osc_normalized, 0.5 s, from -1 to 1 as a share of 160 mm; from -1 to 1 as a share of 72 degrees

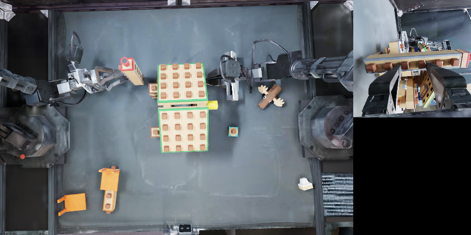R 168 -77 11, 0 87 -48, -100 0 0, 0. L 168 171 115, 24 -97 -1, -1 -1 100, 45. Camera -8 15 856, 7 1 -100, -3 -100 -1

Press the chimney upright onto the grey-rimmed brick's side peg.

[0.000, 0.000, 0.000, 0.000, 0.000, 0.000, 1.00, 0.004, -0.135, 0.005, 0.002, -0.005, 0.002, 1.00]
